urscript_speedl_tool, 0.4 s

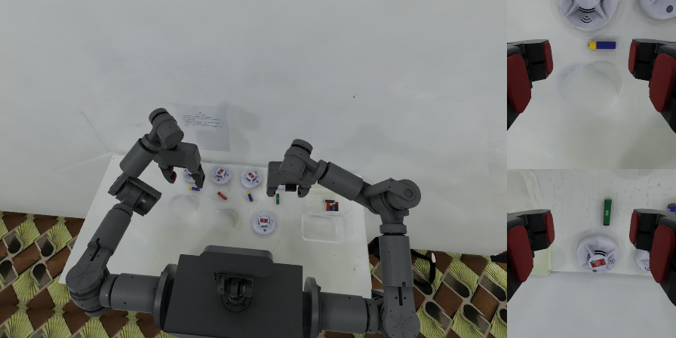R 155 1170 617, 1 98 19, -100 0 3, 106. L -276 1181 676, 1 100 7, 97 0 -22, 106. Camera 1271, 1 85 53, 100 -1 0

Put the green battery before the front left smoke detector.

speedl(in_tool([0.122, -0.333, -0.178, -0.01, 0.24, 0.00]), a=5) # right
rq_move(1) # right
speedl(in_tool([0.000, 0.000, 0.000, 0.00, 0.00, 0.00]), a=5) # left
rq_move(0) # left
